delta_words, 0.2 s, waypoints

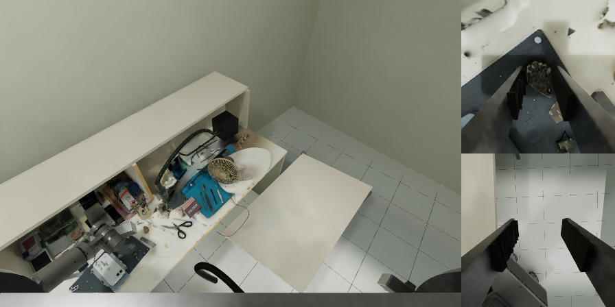R 623 982 151, 24 94 25, 72 0 -69, 46. L -528 1088 403, -11 97 24, 91 0 41, 27. Base. Camera 1114, 0 75 66, 100 0 0

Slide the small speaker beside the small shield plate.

R right 0 close 1 L down 5 near 2 tipaway 0 close 6 B500500500
